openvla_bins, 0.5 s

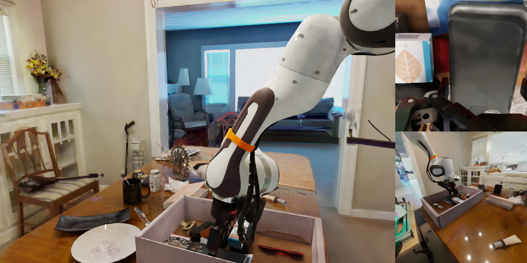R 54 348 762, -15 98 14, -37 8 -93, 87. Camera 539, -1 -98 -19

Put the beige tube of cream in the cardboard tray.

133 67 121 128 128 128 255
